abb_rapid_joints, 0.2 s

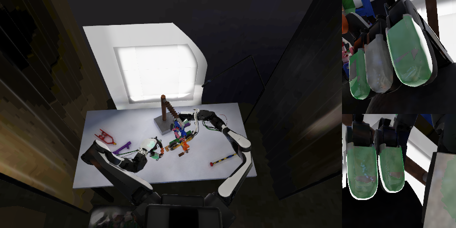R joints -16 -85 101 65 -34 -67, 464 28 183, -44 88 15, -76 -46 46, 17, tips 45 98 72, 49 54 77, 24 79 11, 36 79 -5, 51 78 -21. L joints 65 -43 30 -33 -63 60, 318 123 134, 8 -83 -56, 100 3 9, 36, tips 20 -107 68, 22 -43 71, 16 -78 7, 32 -76 -5, 50 -74 -17. Camera -192 45 1306, 56 2 -83, 3 -100 0
T_ROB_R: MoveAbsJ [-16.3,-84.6,100.6,64.7,-33.7,-67.4], vmax, fine, tool0;
T_ROB_R: g_MoveTo 17.3;
T_ROB_R: Set_thumb [45.0,97.8,72.1];
T_ROB_R: Set_index [49.2,54.0,76.8];
T_ROB_R: Set_middle [24.3,78.9,10.7];
T_ROB_R: Set_ring [36.1,79.1,-5.5];
T_ROB_R: Set_little [50.8,77.7,-20.7];
T_ROB_L: MoveAbsJ [64.6,-43.0,29.7,-33.2,-62.9,60.1], vmax, fine, tool0;
T_ROB_L: g_MoveTo 35.6;
T_ROB_L: Set_thumb [20.4,-106.8,68.4];
T_ROB_L: Set_index [21.5,-43.1,71.5];
T_ROB_L: Set_middle [15.9,-77.6,7.0];
T_ROB_L: Set_ring [32.4,-76.4,-5.2];
T_ROB_L: Set_little [49.5,-74.3,-17.5];

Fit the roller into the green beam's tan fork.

T_ROB_R: g_MoveTo 0.0;
T_ROB_R: Set_thumb [44.9,98.1,72.2];
T_ROB_R: Set_index [49.2,53.7,76.9];
T_ROB_L: MoveAbsJ [61.4,-45.9,26.2,-43.8,-69.5,63.6], vmax, fine, tool0;
T_ROB_L: g_MoveTo 17.0;
T_ROB_L: Set_thumb [20.4,-107.0,68.4];
